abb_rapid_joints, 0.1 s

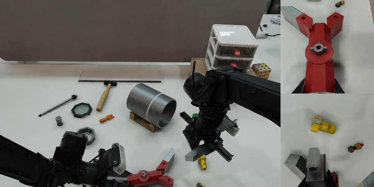R joints 23 110 91 -69 -4 79, 340 -153 85, 0 7 -100, -85 -53 -4, 18. L joints -24 107 40 22 46 38, 292 34 20, 14 -86 -49, -99 -16 0, 32. Camera -43 1 606, 77 0 -63, 0 -100 0
T_ROB_R: MoveAbsJ [22.6,109.6,91.2,-69.1,-4.2,79.2], vmax, fine, tool0;
T_ROB_R: g_MoveTo 17.7;
T_ROB_L: MoveAbsJ [-23.8,106.6,40.3,21.6,45.9,37.6], vmax, fine, tool0;
T_ROB_L: g_MoveTo 32.2;

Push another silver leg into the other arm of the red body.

T_ROB_R: MoveAbsJ [26.1,106.9,88.6,-72.0,-2.0,60.2], vmax, fine, tool0;
T_ROB_R: g_MoveTo 0.0;
T_ROB_L: MoveAbsJ [-23.8,106.6,40.3,21.2,45.4,37.9], vmax, fine, tool0;
T_ROB_L: g_MoveTo 0.0;
